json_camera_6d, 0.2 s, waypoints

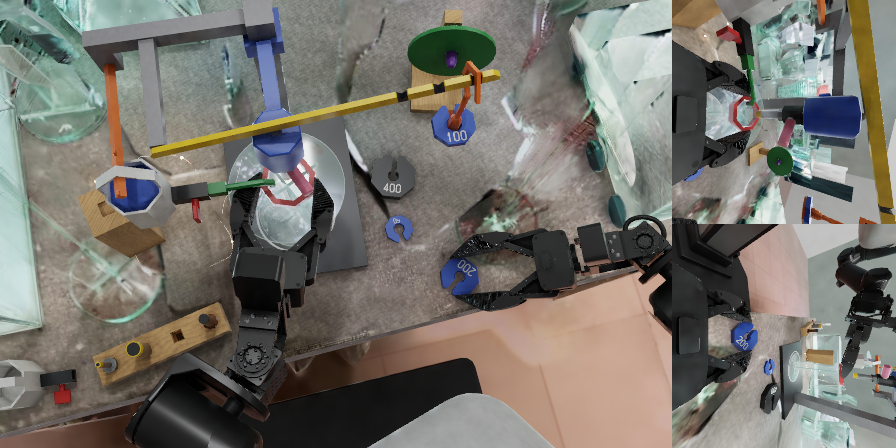R 181 78 974, -91 18 36, -10 -97 22, 54. L -60 -56 831, 10 -86 50, 99 10 -2, 65. Camera 977, 0 -23 -97
{"right": {"position": [0.181, 0.078, 0.974], "rotation": [-0.390, -0.167, -0.905, -0.104, -0.969, 0.224], "gripper": 0.054}, "left": {"position": [-0.060, -0.056, 0.831], "rotation": [0.035, -0.502, -0.864, 0.994, 0.104, -0.021], "gripper": 0.065}}

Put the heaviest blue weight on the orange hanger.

{"right": {"position": [0.181, 0.078, 0.972], "rotation": [-0.389, -0.166, -0.906, -0.104, -0.969, 0.222], "gripper": 0.013}, "left": {"position": [-0.060, -0.056, 0.831], "rotation": [0.034, -0.502, -0.864, 0.994, 0.104, -0.021], "gripper": 0.024}}
